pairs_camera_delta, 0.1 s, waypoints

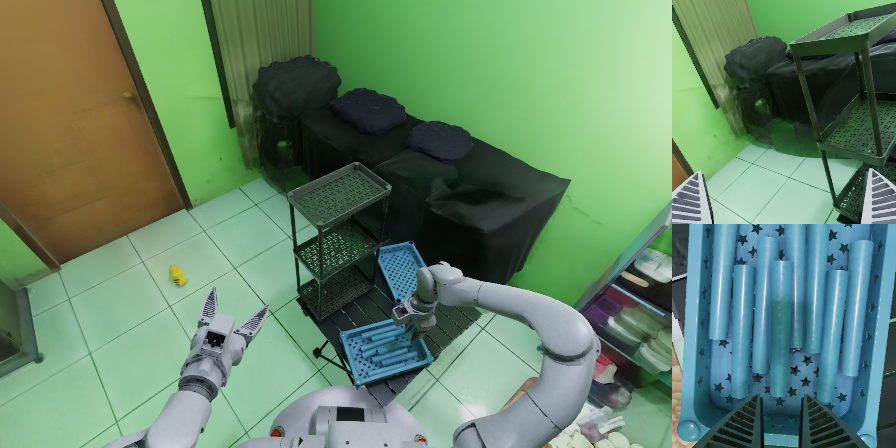R 256 377 1165, -3 69 72, -36 -68 64, 29. L -224 178 798, 5 -44 90, 94 32 10, 119. Camera 1187, 2 -70 -72

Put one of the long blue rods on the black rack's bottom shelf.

R: position x=+2 y=+4 z=+2 rotation rx=-0.2 ry=+0.2 rz=-0.2 grip=+1
